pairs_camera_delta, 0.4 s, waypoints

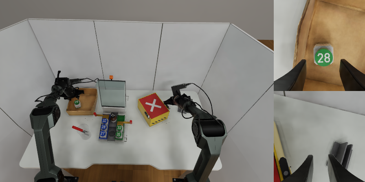R 254 58 972, 9 3 100, 97 -22 -8, 20. L -443 50 1029, -9 45 89, 97 -14 17, 46. Camera 923, 2 -65 -76

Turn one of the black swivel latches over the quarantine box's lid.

R: position x=-21 y=+20 z=-12 rotation rx=-8.0 ry=+3.1 rz=+19.0 grip=+5 | L: position x=+2 y=+1 z=+1 rotation rx=+0.3 ry=+0.9 rz=-0.5 grip=+1
